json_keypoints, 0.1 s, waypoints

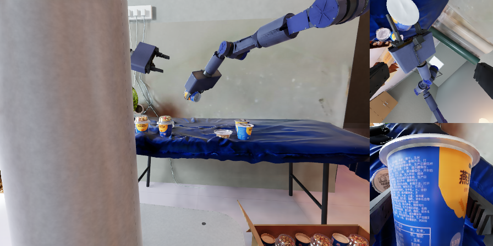R 550 -65 170, 58 49 -65, 73 -66 15, 58. L 538 75 319, 6 -96 -28, 63 -18 75, 81. Camera -411 -202 217, 97 18 -18, 18 -98 0
{"right": {"points": [481.4, -124.7, 248.5, 521.9, -39.7, 164.6, 578.9, -91.2, 175.9]}, "left": {"points": [530.4, 189.4, 353.1, 569.9, 65.4, 357.1, 505.9, 83.7, 281.2]}}

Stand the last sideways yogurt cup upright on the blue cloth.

{"right": {"points": [437.8, -178.0, 317.4, 469.2, -79.0, 247.3, 530.2, -116.7, 258.9]}, "left": {"points": [531.6, 189.4, 353.7, 570.3, 65.0, 357.3, 505.6, 84.4, 280.9]}}
